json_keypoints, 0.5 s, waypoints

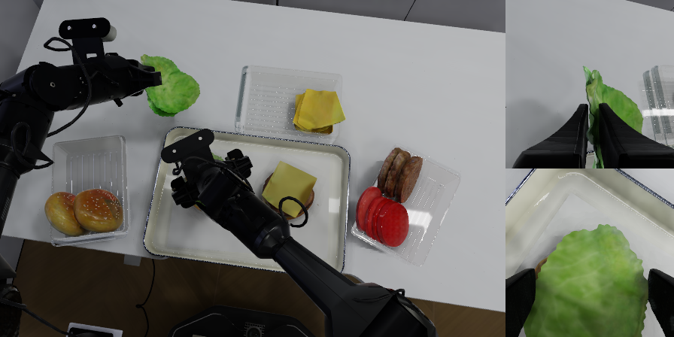R 346 136 45, 39 28 -88, 60 -80 1, 84. L 470 253 167, 62 -27 -74, -4 -95 31, 8. Camera 142 17 755, 30 5 -95, 15 -99 0
{"right": {"points": [299.8, 102.7, 150.9, 315.2, 177.7, 44.9, 377.2, 94.1, 45.8]}, "left": {"points": [395.6, 284.9, 255.9, 469.5, 239.6, 171.7, 470.6, 266.3, 163.1]}}

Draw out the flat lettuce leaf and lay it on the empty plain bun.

{"right": {"points": [296.2, 104.6, 147.2, 311.7, 178.0, 41.2, 371.8, 99.0, 41.7]}, "left": {"points": [395.7, 284.9, 255.8, 469.7, 241.9, 170.9, 470.6, 264.3, 163.7]}}
